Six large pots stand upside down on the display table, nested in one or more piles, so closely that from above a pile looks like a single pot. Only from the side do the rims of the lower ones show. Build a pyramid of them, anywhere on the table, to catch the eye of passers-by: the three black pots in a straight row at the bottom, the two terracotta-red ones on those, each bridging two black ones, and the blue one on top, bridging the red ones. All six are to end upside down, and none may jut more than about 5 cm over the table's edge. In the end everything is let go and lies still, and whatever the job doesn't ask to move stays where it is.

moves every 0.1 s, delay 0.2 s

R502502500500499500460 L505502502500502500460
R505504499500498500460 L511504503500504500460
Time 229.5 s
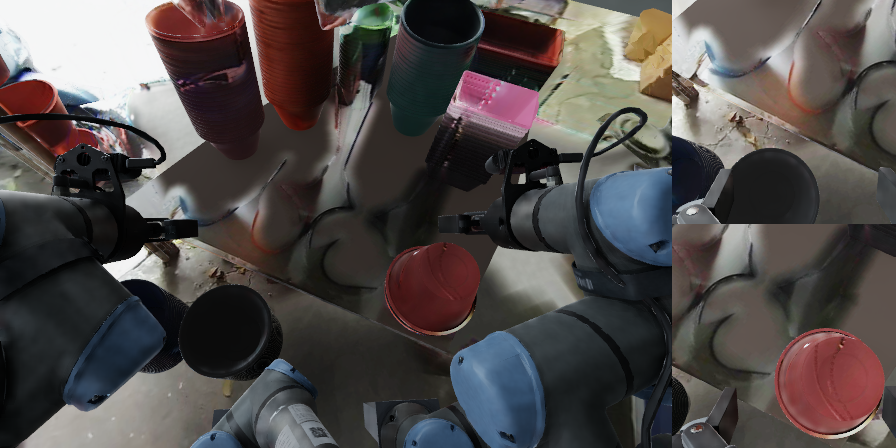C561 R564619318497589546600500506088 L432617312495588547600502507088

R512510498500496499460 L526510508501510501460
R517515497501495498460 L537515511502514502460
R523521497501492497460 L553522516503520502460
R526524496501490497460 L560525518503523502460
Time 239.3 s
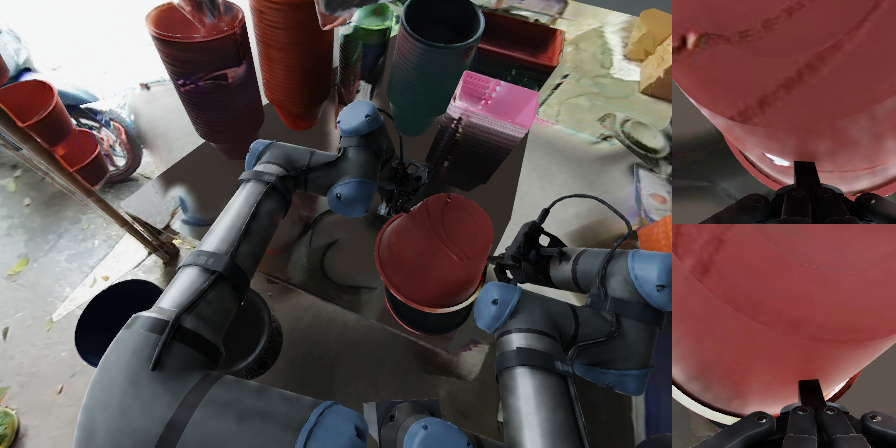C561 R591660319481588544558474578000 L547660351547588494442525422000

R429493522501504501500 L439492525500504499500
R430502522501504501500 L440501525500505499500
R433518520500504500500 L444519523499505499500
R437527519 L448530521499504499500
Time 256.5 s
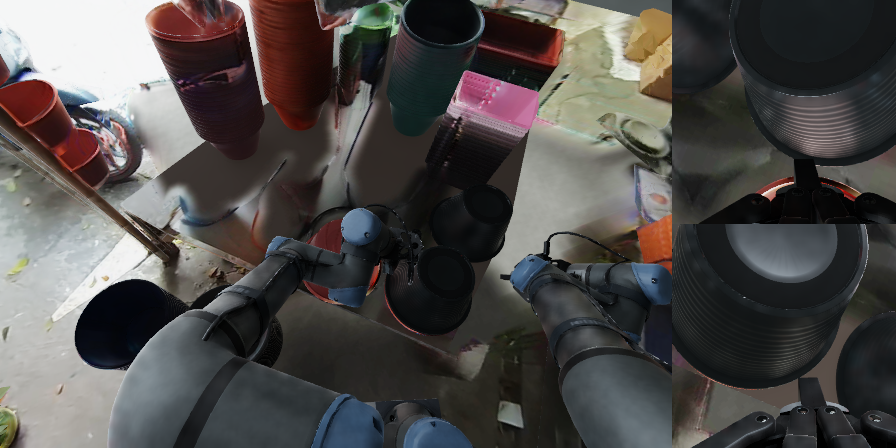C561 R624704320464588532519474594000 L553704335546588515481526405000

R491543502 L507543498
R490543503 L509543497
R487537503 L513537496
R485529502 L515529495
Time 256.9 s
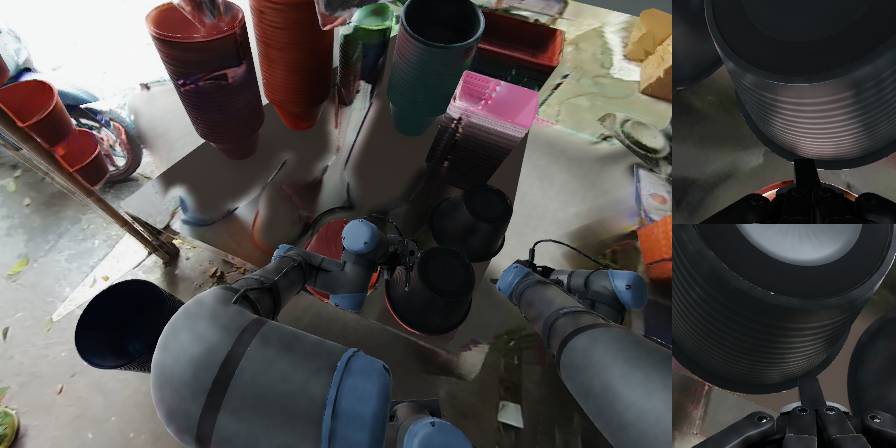C561 R623715321464588532519473594000 L554715335546588515481526405000

R485516502 L515516496
R487509502 L513508497
R490503502 L510502498
R492502502 L509502498
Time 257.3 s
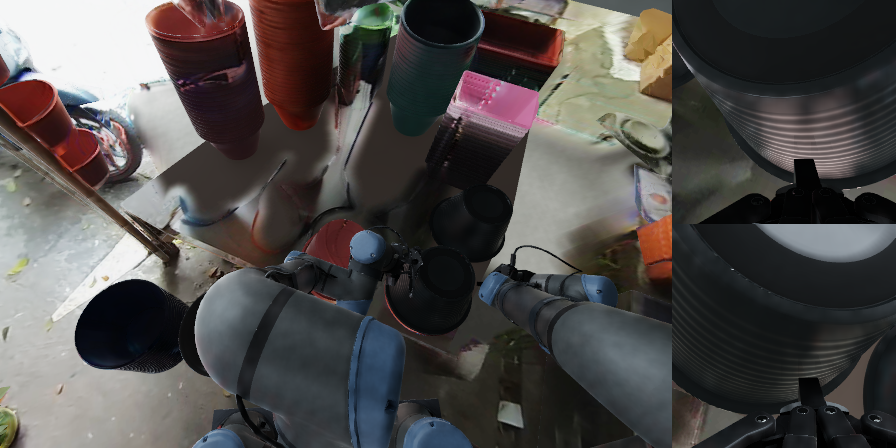C561 R618725322464588532519474594000 L559725334546588515481526405000

R494501501 L506502498
R496500501 L504501499
R498500500 L502501499
hold
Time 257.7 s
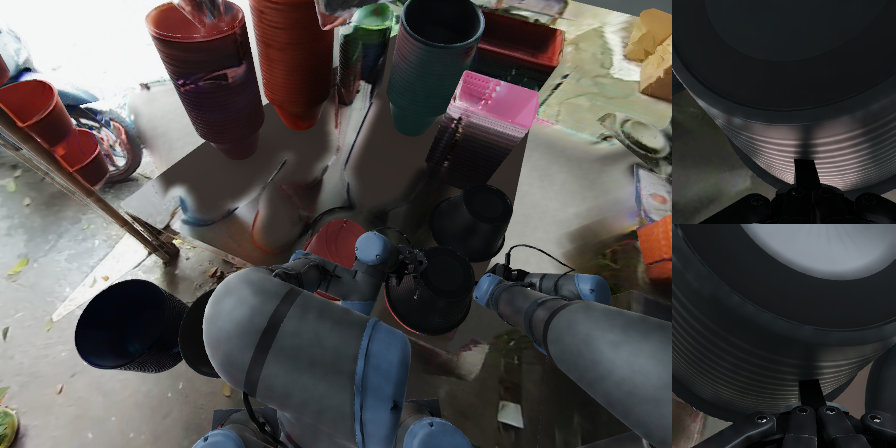C561 R615725322464588532519474595000 L562725333546588515481526405000

L501501499
L501501499
L501501499
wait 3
R498500501 L502501499
R497500501 L503501499
R497494501 L503495499
R497489502500499501500 L503490499
R497473504 L503474500
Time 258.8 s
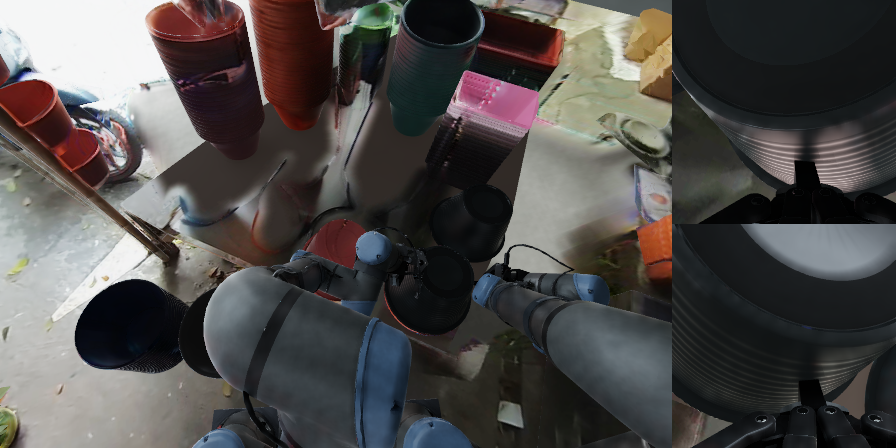C561 R615725323464588532520474594000 L562725334545588515481526405000

R497462506 L503461501
R496443507 L502442503500500499500
R496433509500498501500 L501432504
R496424510 L501423505500499499500
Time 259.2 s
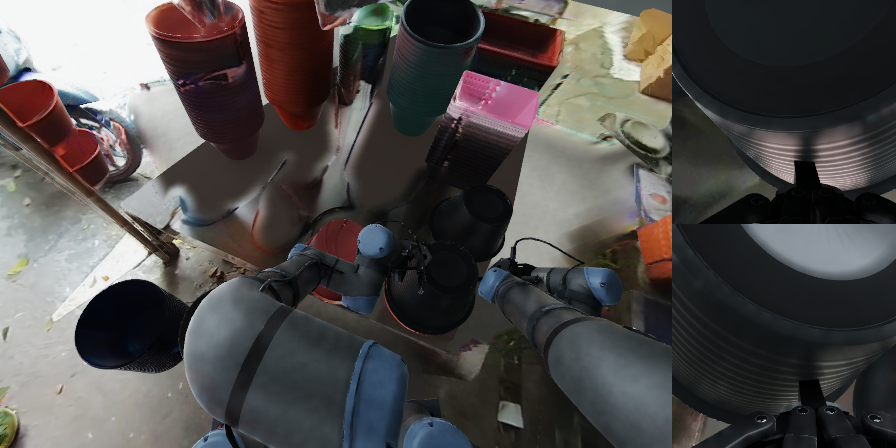C561 R614715323464588531519474595000 L562715334545588515481525405000

R496423510 L501423505
R495429512500499500500 L501428508
R494434516500498500500 L500434510500499499500
R493450526500496500500 L497449518500497499500
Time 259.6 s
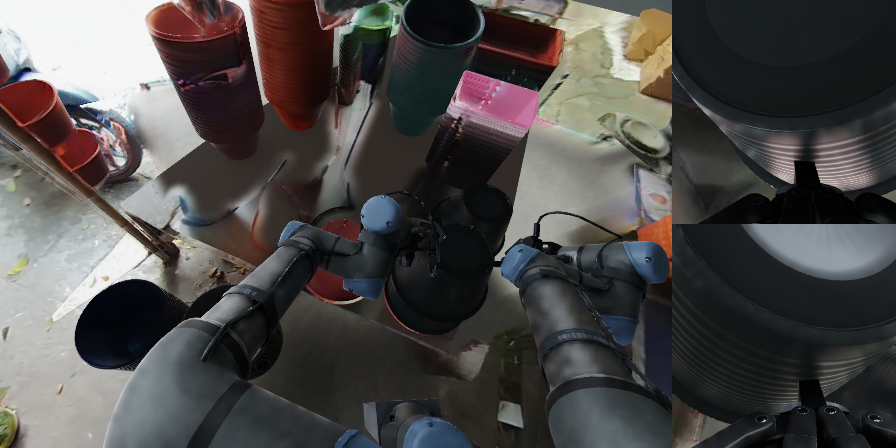C561 R614688326463588531518474595000 L561689337545588515483525405000

R491461535501495501500 L495460524500496499500
R491479533500496501500 L496477523500497500500
R492488525500497501500 L497487517500498500500
R495496512 L500496507
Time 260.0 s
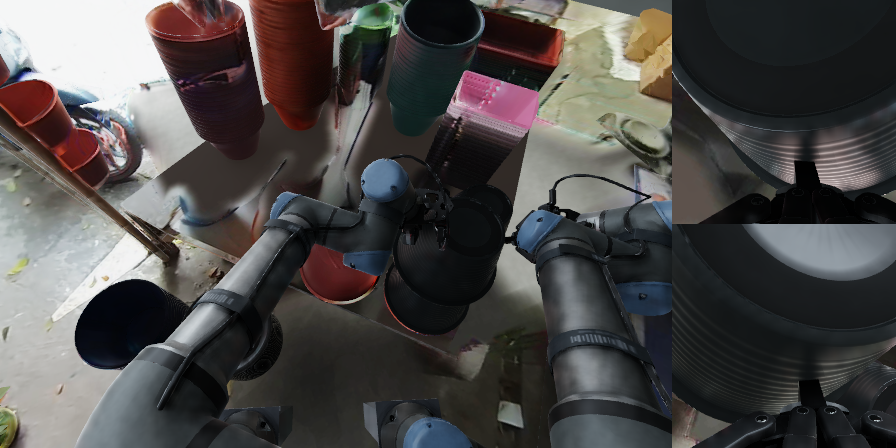C561 R612670336462588529514474596000 L559671344545588517487525404000

R496498506 L502498502
R497500501 L503500499
R497500501 L503500499
R497500501 L503500499
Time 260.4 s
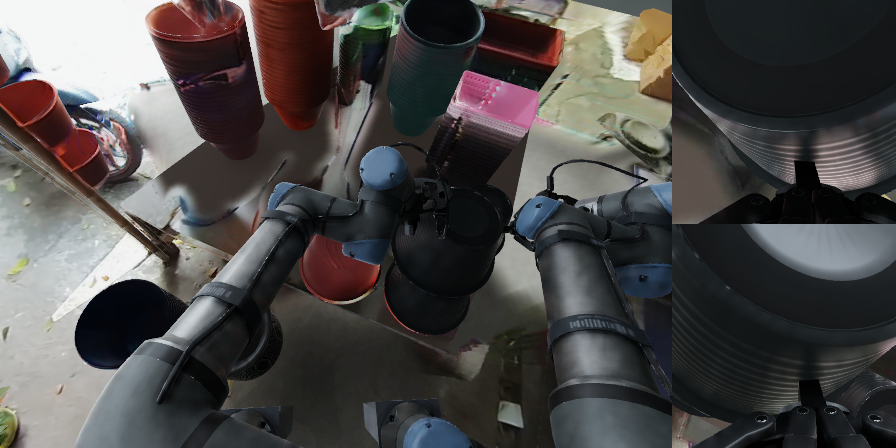C561 R611668340461588529512474596000 L558669347544588518488526404000

R497500501 L503499498
R497500501 L503499498
R497500501 L503499498
R496498508 L502498504500500499500
R495497515500498501500 L500497509500499499500
R491496534500496501500 L496497524500496499500
R487498548500494501500 L493497535500495499500
R483502566500492500500 L489502550500493499500
R481507575500491500500 L487506557500492499500
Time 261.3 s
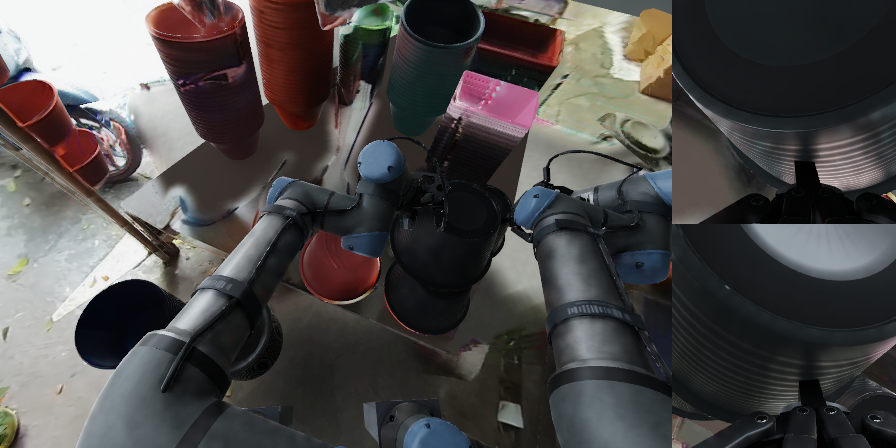C561 R610667348460588528509474596000 L556668353544588520491526404000

R479514580500490500500 L486514561499491499500
R479518580500490501500 L486516561500491500500
R479525577499490501500 L487524559500491500500
R480528576499491501500 L488528558500491500500
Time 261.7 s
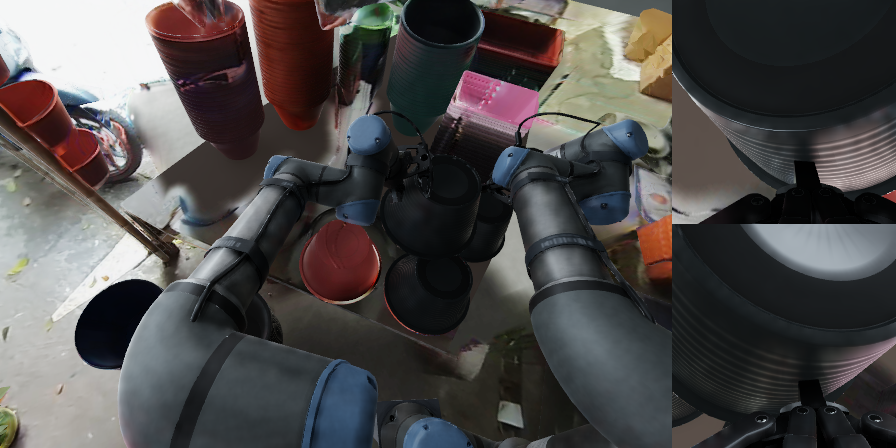C561 R604670375458588523499474596000 L551671374541588524502526403000

R480538570499491501500 L489537555500492499500
R481543567500492501500 L490541552500493499500
R482553558500492501500 L491551545500494499500
R483558552500493500500 L493557540500494500500
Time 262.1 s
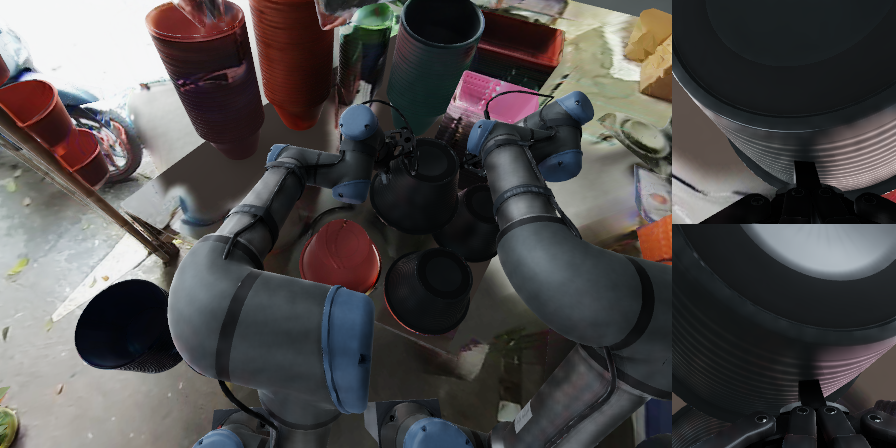C561 R598681402455588518488474596000 L545682396538588529513526404000

R486566541500494500500 L495565531500496500500
R488569534500496500500 L497568526500496499500
R490570522 L500569516
R492568515499498501500 L501567511
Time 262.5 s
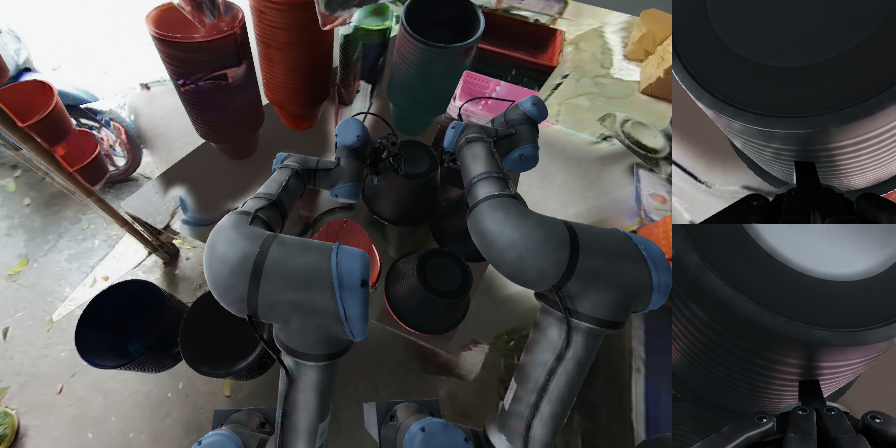C561 R594703420454588515480474594000 L541703410536588532520526405000

R494555508 L502553505
R494543506 L503541504
R495526503 L503525502500500500500
R495520503 L503518501
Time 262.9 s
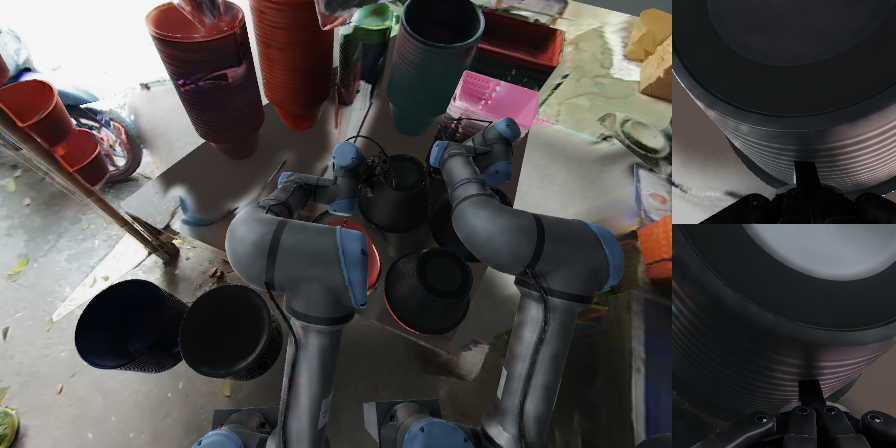C561 R592727425454588513479474594000 L540727414536588532522525406000

R495512502 L503510500
R496510502 L504508500
R496505501 L504504500
R496503500 L504502499
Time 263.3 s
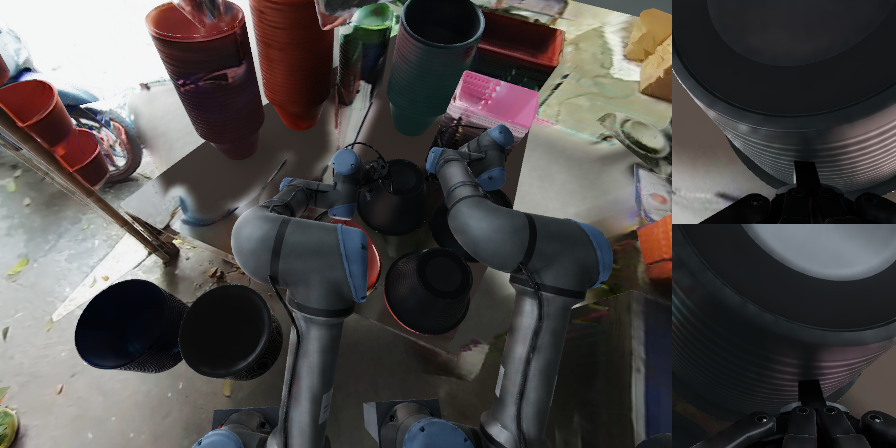C561 R592732426454588513479474594000 L540732415535588532522525406000

R496502500 L504500499
R496502500 L504500499
R496501501 L504500499
R496501500 L504500499
R496501500 L504500499
R496501500 L504500499
R496501500 L504500499
R496501500 L504500499
R499501501 L502500498
R502501502 L499500497
R506500503 L495500496
R510501502 L490498498
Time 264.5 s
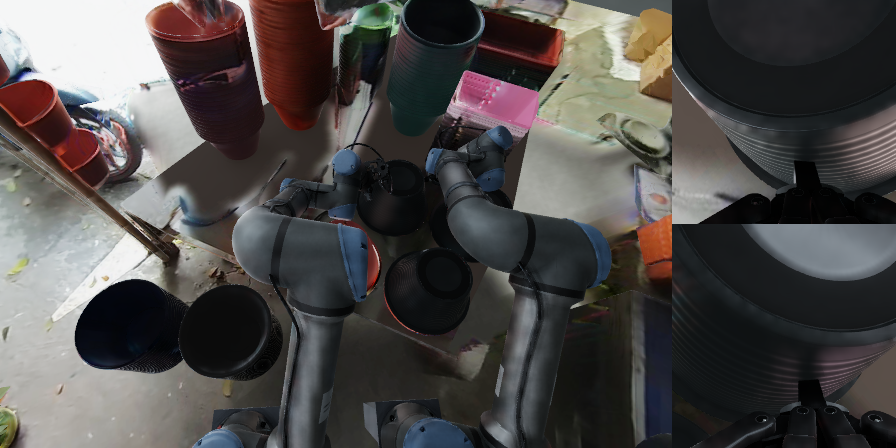C561 R592733426454588513478474594000 L540733415535588532522525406000

R514497503 L486495498
R516495503 L485491497
R513485495 L491482492
R510479486 L498475487
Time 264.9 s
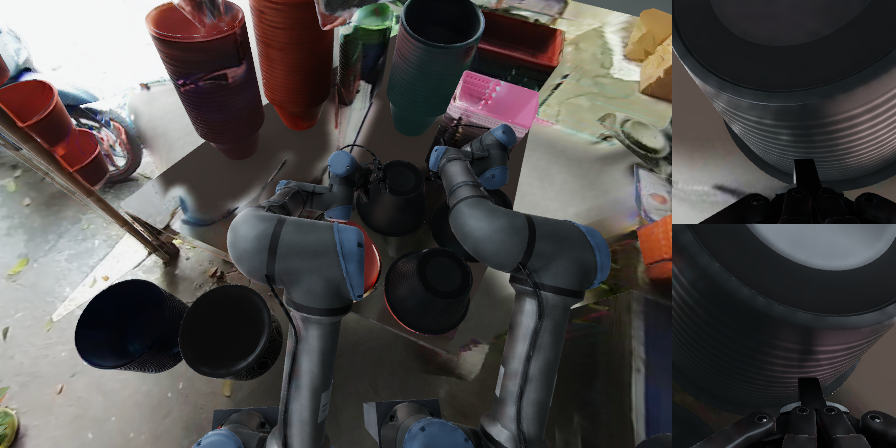C561 R595732427453587513478474594000 L537733413535588532522525406000

R511472464500503500500 L506471471500503500500
R516470449501505500500 L509471457500505500500
R520472432501506499500 L512474443500507500500
R522475428500506499500 L513476440501506499500
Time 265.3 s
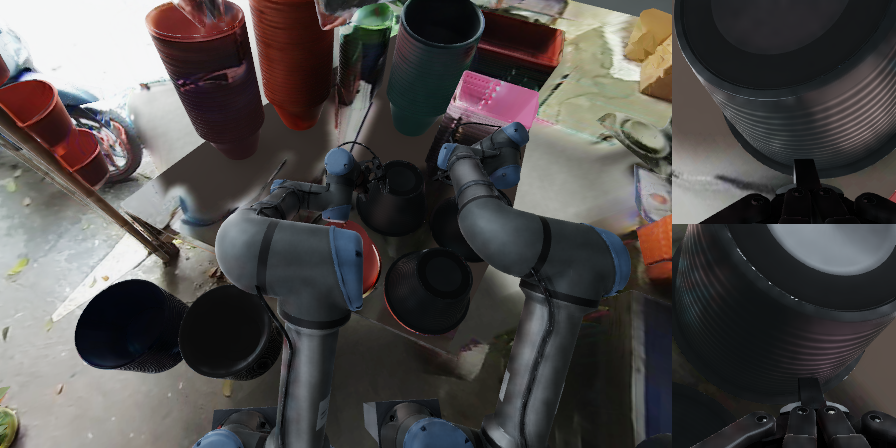C561 R599724419453587514480475595000 L536724406536588531520525405000

R523479423500507499500 L514480436501507499500
R523481422500507500500 L513481436501507500500
R522483421501507500500 L514483436500507500500
R523484422500506500500 L514484436500507500500
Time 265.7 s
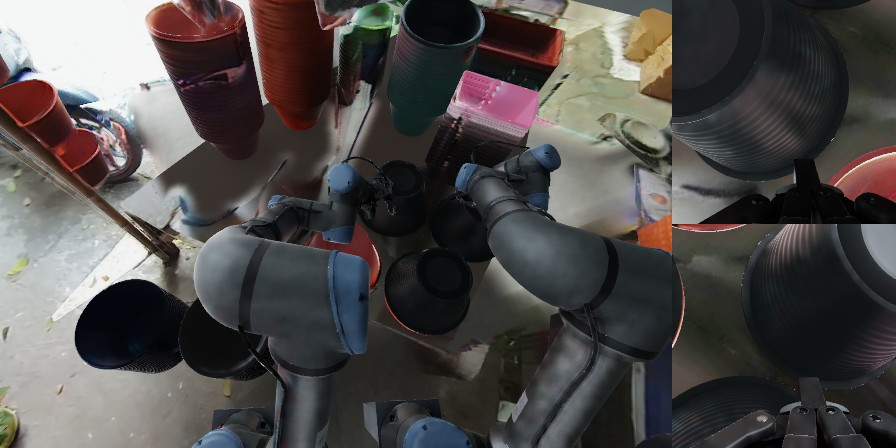C561 R607716392455588517488475596000 L540716384539588528512526404000

R522485421500507500500 L514486436500507500500
R522485421500507500500 L514486436500507500500
R522486420501507499500 L515486436500506500500
R522486421501506499500 L515486436500507500500
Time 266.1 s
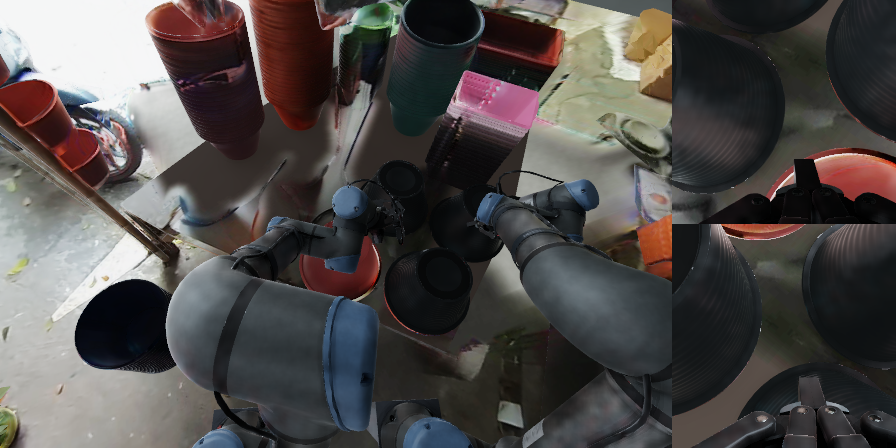C561 R615711363456587521496475597000 L545711360541588525504525403000

R520489429500506499500 L513488443501506500500
R517490438500505500500 L511491451501506500500
R512495457500504500500 L508495466500503500500
R508498471 L506498477500502500500
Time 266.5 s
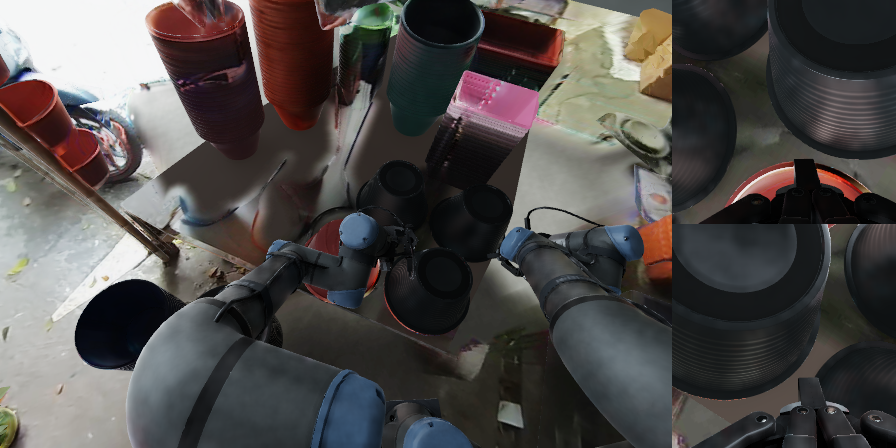C561 R622706335459588525504474597000 L550706338543588521496526403000

R504500488 L502500491
R502499495 L501500496
hold
hold
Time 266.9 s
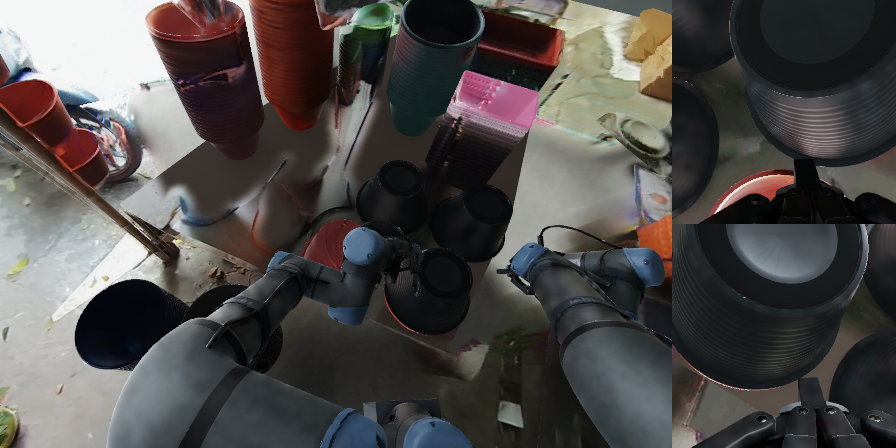C561 R625705325459587526506474596000 L552705330543588521494526404000

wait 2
R500506500 L500506500
R499512500 L500512500
R497527501 L501526499
R495536501 L502536499
R491543501 L506543499
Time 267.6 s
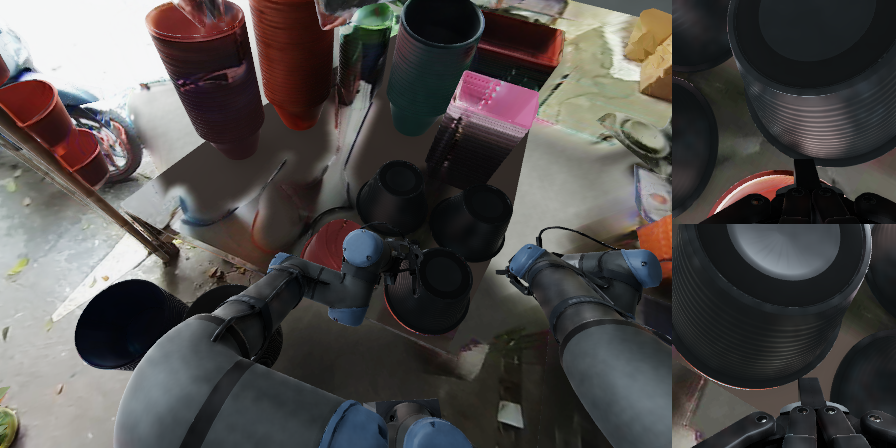C561 R625708325460588526506474596000 L552708330544588521494526404000

R489543500 L509543499
R486537500 L513536498
R484529501 L515529498
R485516501 L515516499
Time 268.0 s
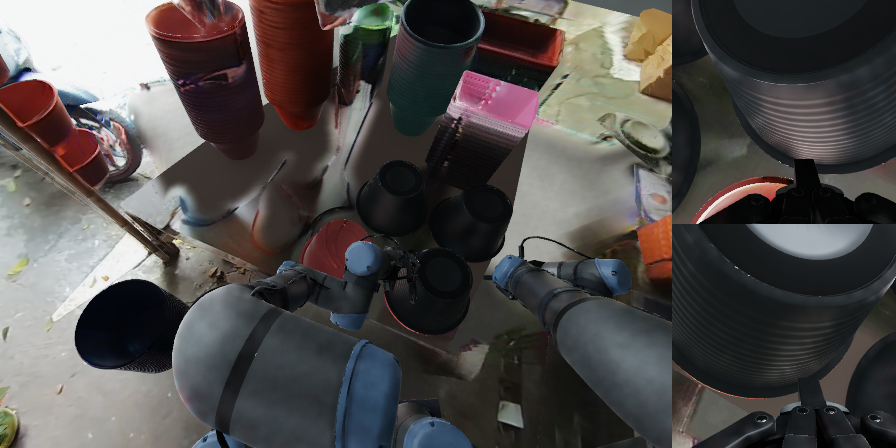C561 R622722326460588526506474596000 L554722330543588521494526404000

R486509501 L513509499
R490503500 L510502500
R491502501 L508502499
R495500501 L505501500
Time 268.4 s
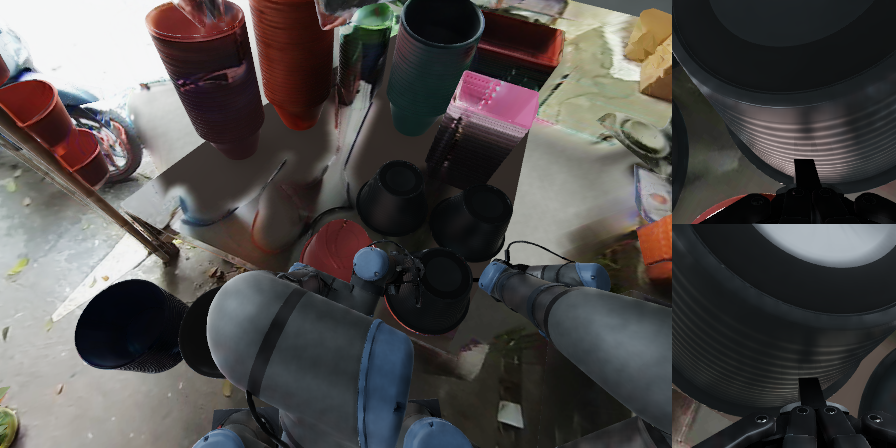C561 R617728326459588526506474596000 L559728330543588521494526404000

R496500501 L504501499
hold
hold
hold
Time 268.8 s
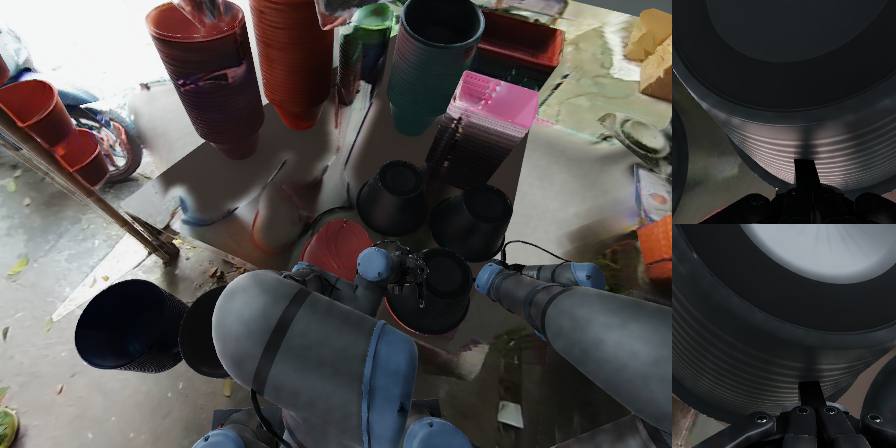C561 R615728326459588526506474596000 L561728330544588521494526404000

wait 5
R499500500
L501500500
R498500500
hold
hold
hold
hold
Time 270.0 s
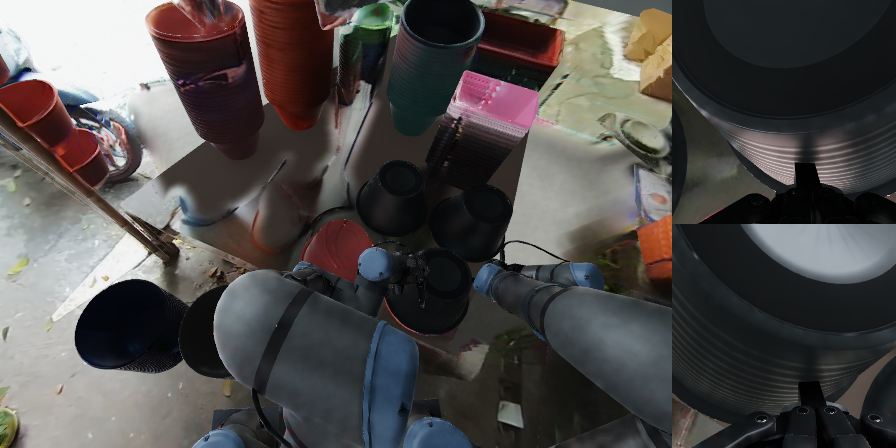C561 R614728326460588526506474596000 L562728330543588521494526404000

L502500500
R497500500 L503500500
R497494501 L503494500
R496489501 L502488500
R495473502 L501472501
R495461503 L500458503
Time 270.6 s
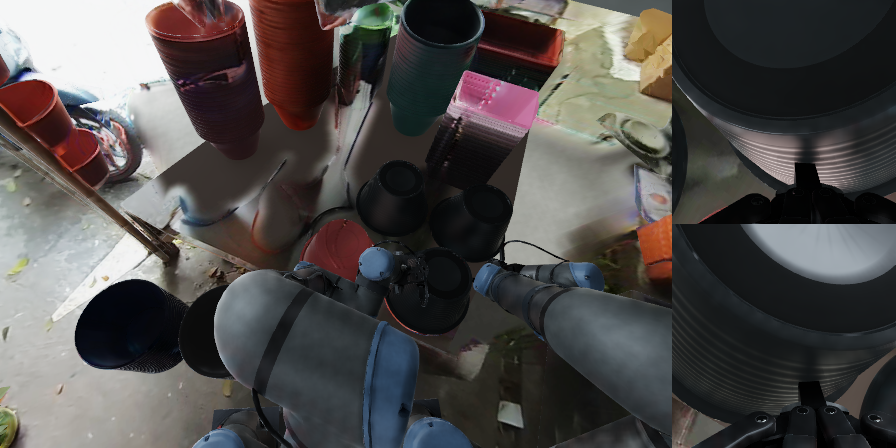C561 R614727326460588526506474596000 L562728330543588521494525403000

R494442506 L499439504
R494432507 L499429505
R493423507 L498421506
R493423507 L498420506
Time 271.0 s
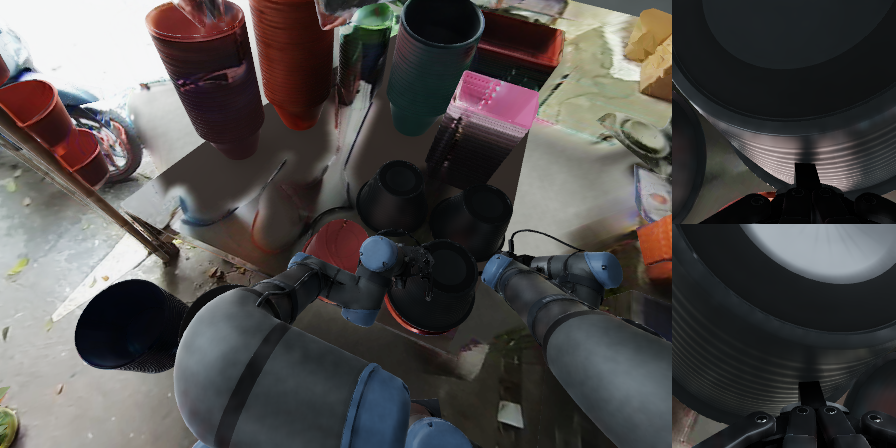C561 R613711327460588526506474596000 L560712331542588520494525403000

R490429510 L495426508
R488435514 L493431511500500499500
R481449522500498501500 L486446519500499499500
R476459528 L482456525
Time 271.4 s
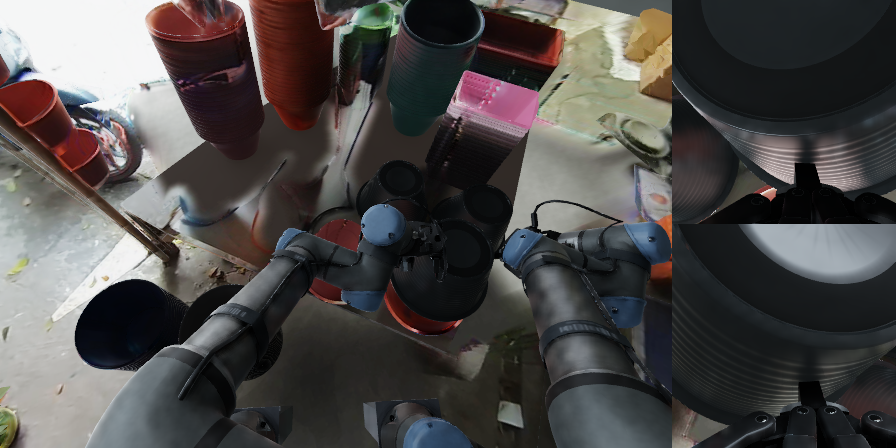C561 R611684330460588526506474596000 L558685334542588520494525403000

R478476526 L483474523
R483485519 L489483516
R491495509 L497493506
R495498504 L500495502
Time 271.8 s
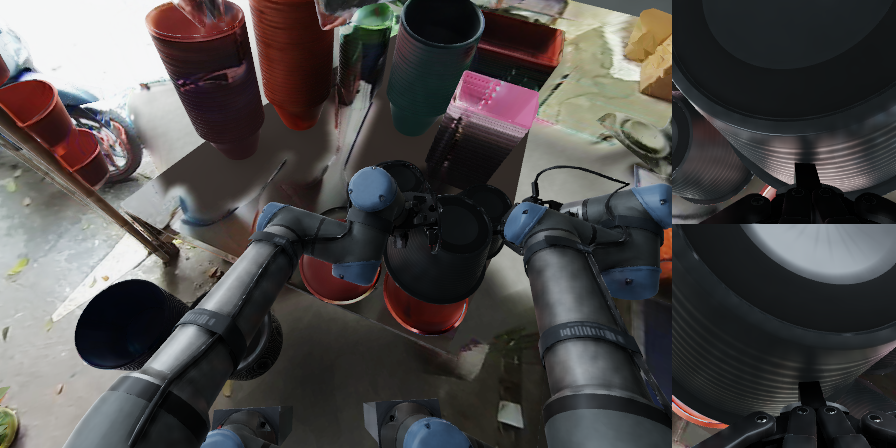C561 R604671339459588526505474596000 L551671342542588521495525403000

R498500500 L503497499
R498500500 L503497499
R498500500 L503497499
R498500501 L503497499
R498500501 L503497499
R498500501 L503497499
R498501500 L503497499
R498501500 L503497499
R494499505 L499495504501500499500
R490497510500499501500 L496493508
R479493525500498501500 L484490522501499499500
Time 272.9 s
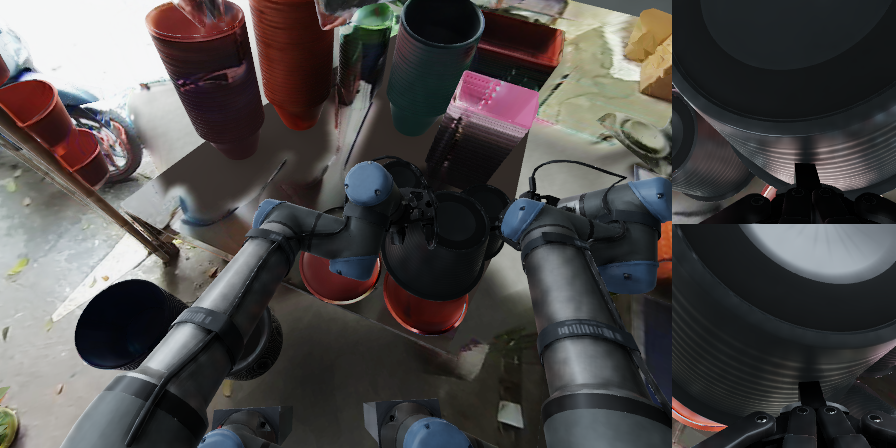C561 R603670341459588526505474596000 L550671343542588521495525403000

R471491536 L477488531500499499500
R459493551500497500500 L465491545500498499500
R454496557500497500500 L460494550500498499500
R449501562500496501500 L456499555500498499500
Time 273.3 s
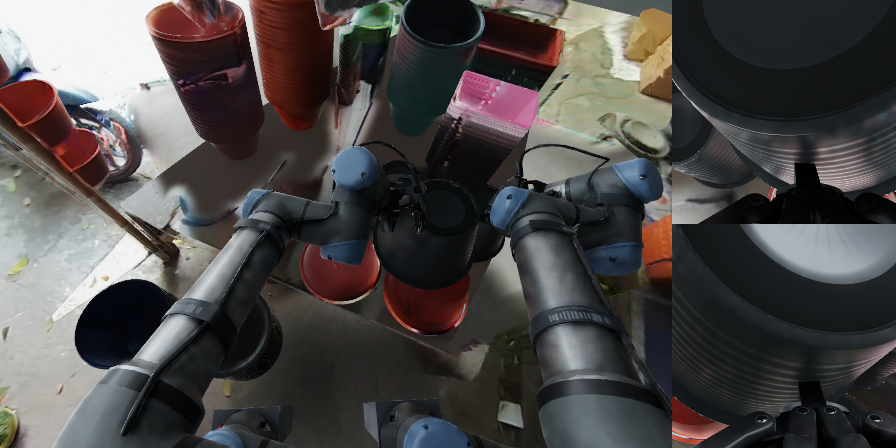C561 R596667350459588525503474596000 L543668352542588522497526403000

R450503562499497501500 L456501555500498499500
R449506562499497501500 L456504556500498499500
R449506562500497500500 L456504555500498499500
R449507561500497501500 L457505556500498499500
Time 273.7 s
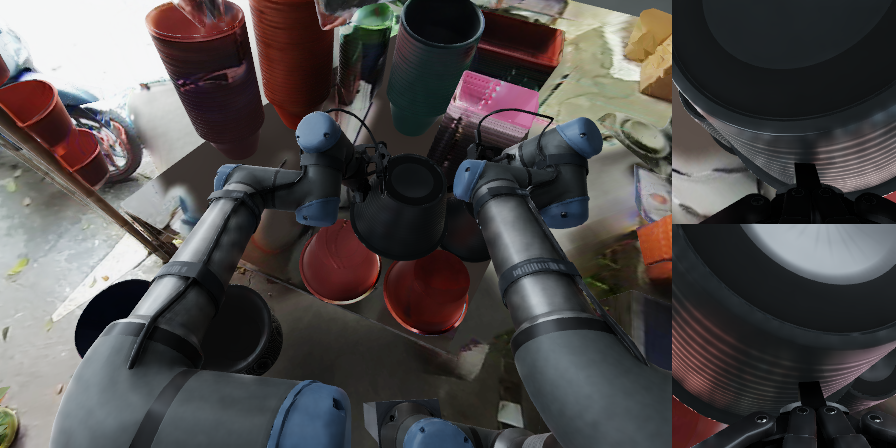C561 R578667372458588523500474597000 L526668372541588524501526403000

R449506561500497500500 L457505555500498499500
R449507561500497501500 L457505556500498499500
R449507561500497500500 L457505555500498499500
R449510561500497501500 L457507556500498499500
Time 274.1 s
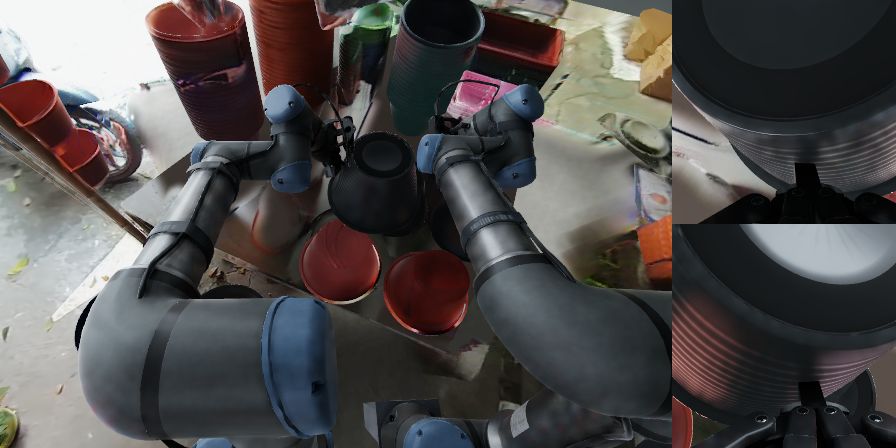C561 R561669395457588522496474596000 L508670393540588525504525403000

R448512561499497500500 L457510555500498499500
R449520559499497501500 L459517554500498499500
R450525558499497501500 L460523552500498499500
R453536553500497501500 L464534549
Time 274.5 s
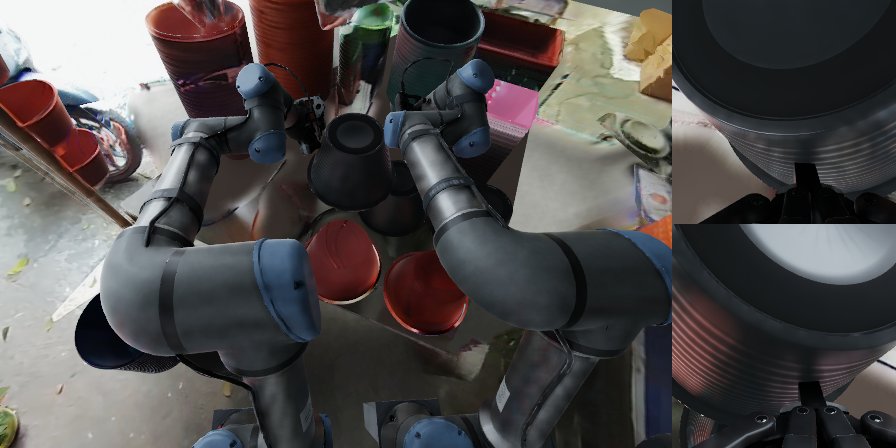C561 R543672418457588521493474596000 L491673414539588526508525404000

R455542550500497500500 L465540546501498499500
R461554542500497500500 L472551540
R465559537 L476557535
R472568527 L483565527500500499500
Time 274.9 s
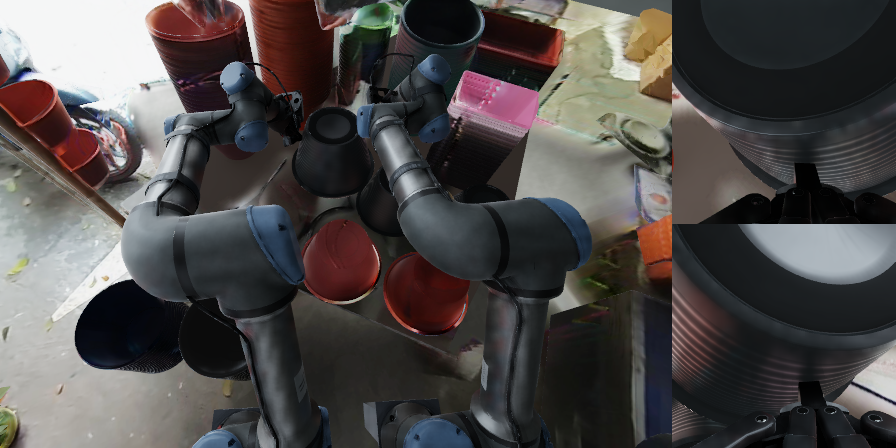C561 R528685437456588520490474596000 L476686432538588528510526404000

R476570523499498501500 L487569521
R483571514 L494568513
R486568510 L497566509
R490555504 L500552505
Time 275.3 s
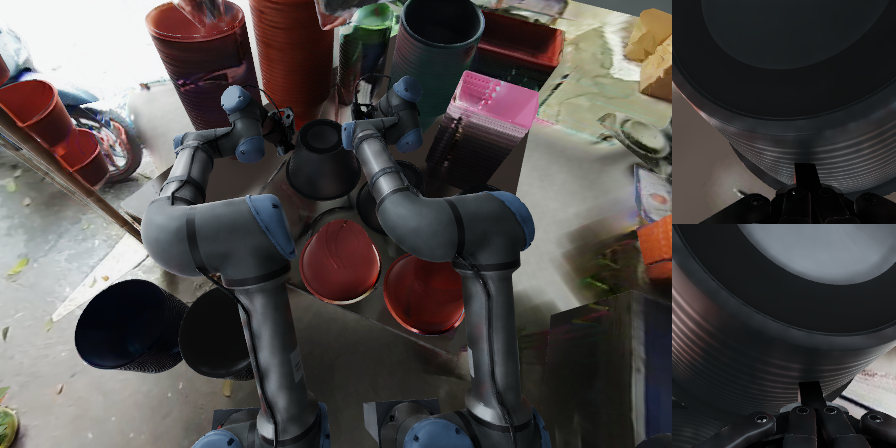C561 R520709448456588519489474596000 L468710441538588528512526404000

R491543502 L502541504
R492527501 L503524502
R493520501 L504518502
R493512500 L504510501
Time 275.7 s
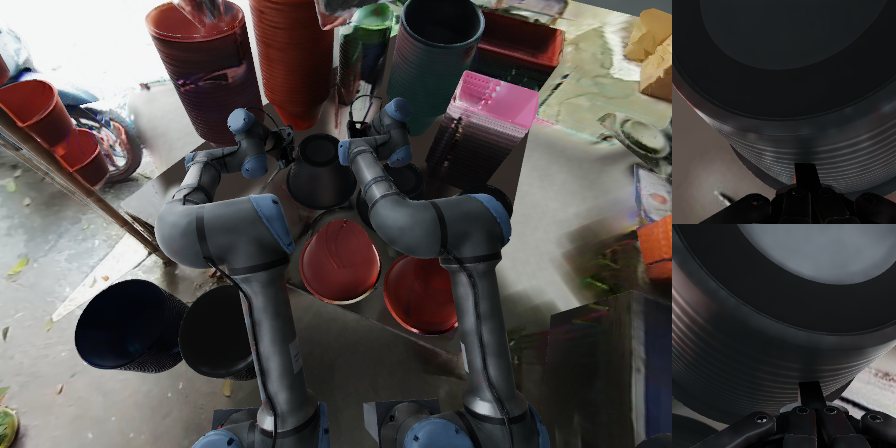C561 R518728450456588518489475596000 L466729443538588528512525404000

R494509500 L505508501500500499500
R494506499 L505503501
R494504499 L505501500
R494501499 L505499500
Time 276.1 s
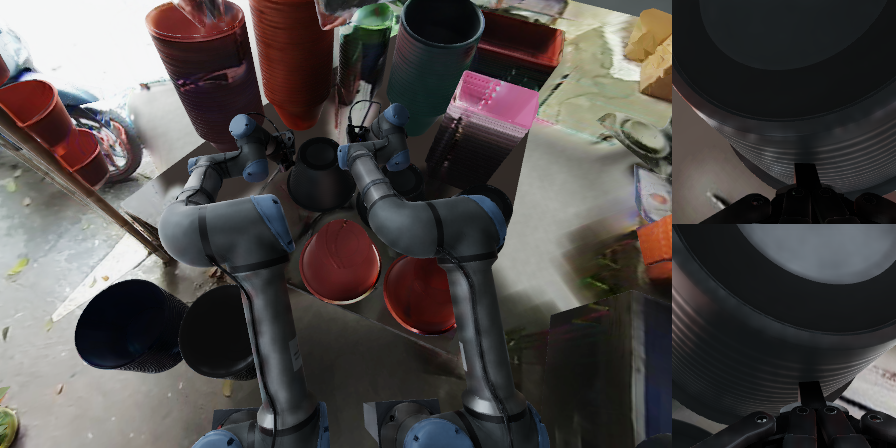C561 R518732450456588518489474596000 L466733444538588528512525404000

R494501499 L505499500
R494501499 L505498500
R494501499 L505498500
R494502499 L505499500
R494502499 L505499500
R498501499 L501498500
R502501500 L497498499
R506501500 L493498499
R511500501 L490498499
R516498501 L485494499
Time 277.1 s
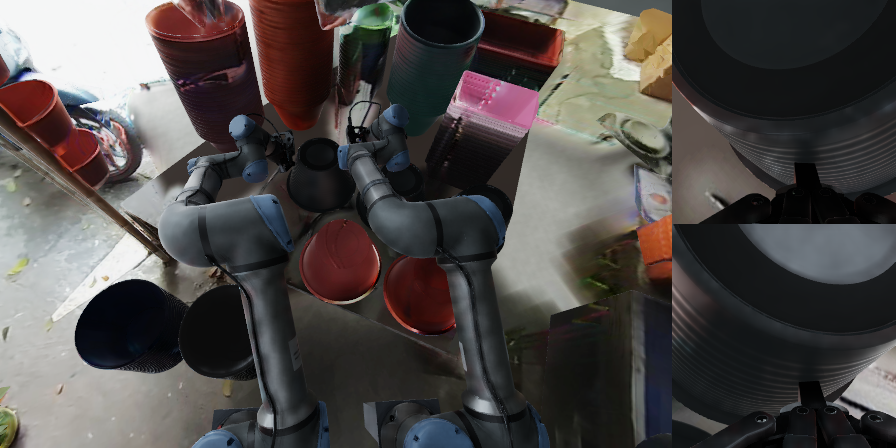C561 R518733450455588518488474596000 L466734443539588528512525404000

R517494502 L483490498
R513484497501499500500 L490481491501499500500
R509475491 L497474485
R509471474503496500500 L506470465503496500500
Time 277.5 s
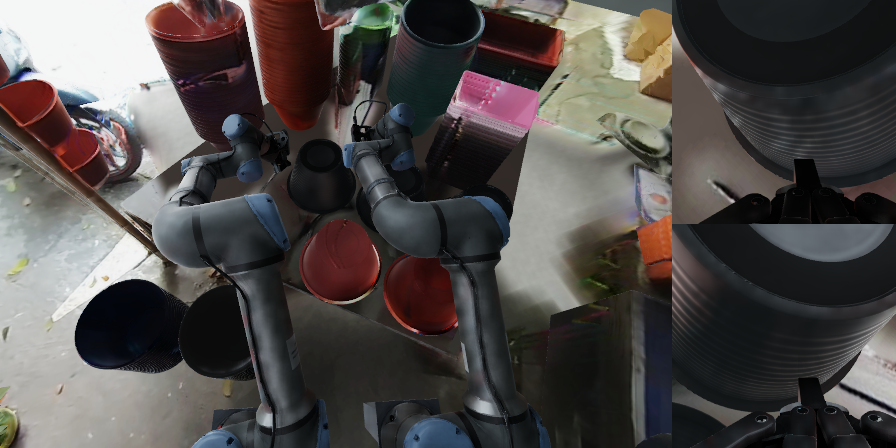C561 R523732450455588517488475596000 L461732442539588528512525404000

R514473462503494500500 L508471448504494500500
R517476449505491501500 L512475429505491501500
R518479446505491501500 L512477424505491501500
R518483442505491501500 L514482420505490501500
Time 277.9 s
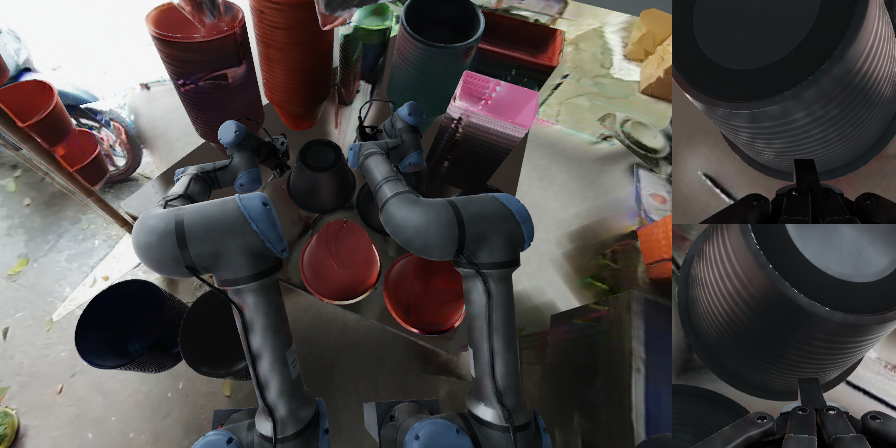C561 R526722440454587517482472594000 L463723428537587533517528406000

R518485442504491501500 L515484419505491501500
R518487442505491502500 L514486419504490502500
R518488442505491502500 L515487418504491502500
R517488442505491502500 L516488418505490502500
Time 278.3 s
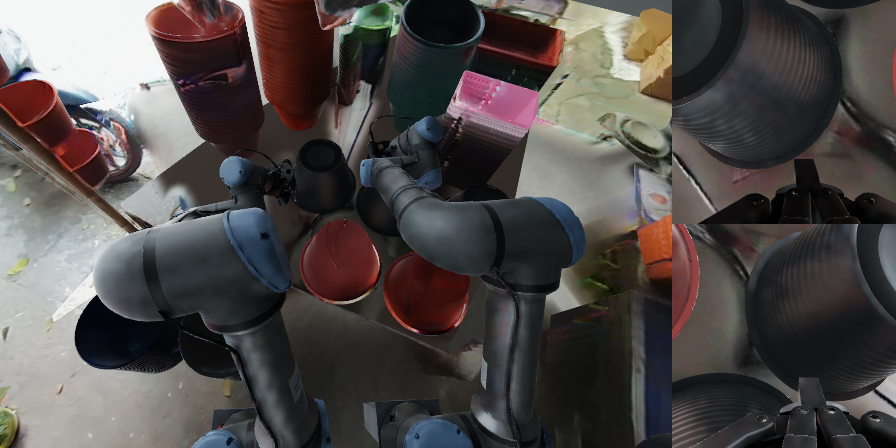C561 R532717418451585517472466590000 L468717398531585542528534410000

R517489442504490502500 L517489418505491502500
R516489442505490502500 L518489418505490502500
R516490442505491502500 L518489418504491502500
R513492448504492502500 L516491427504492502500
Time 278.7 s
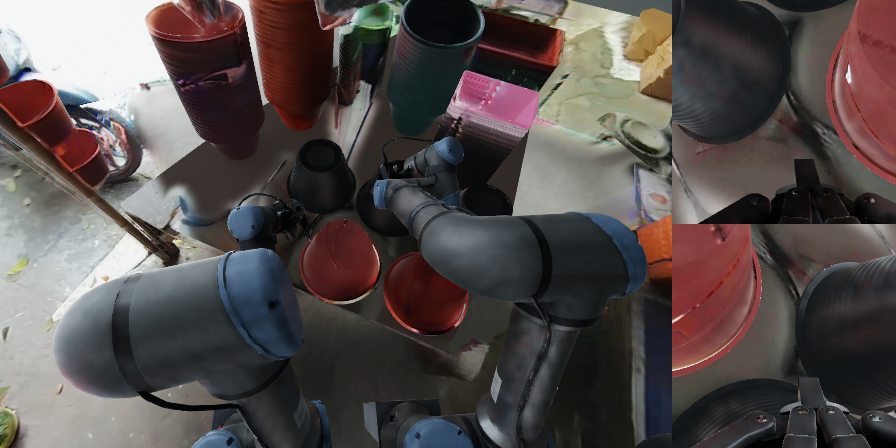C561 R538713396446583515462460584000 L475713368523583550538539416000

R512494455503493502500 L514492436504493502500
R508497470502495501500 L510496457503495501500
R506499480502497500500 L506498471502497501500
R503500493 L502500489
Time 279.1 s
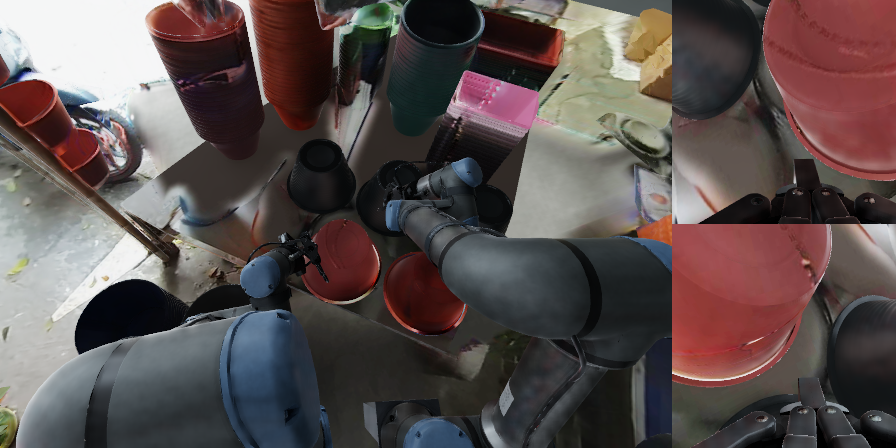C561 R543710378443581513455456577000 L480710342516581556545544422000

R502500497 L501500495
hold
hold
hold
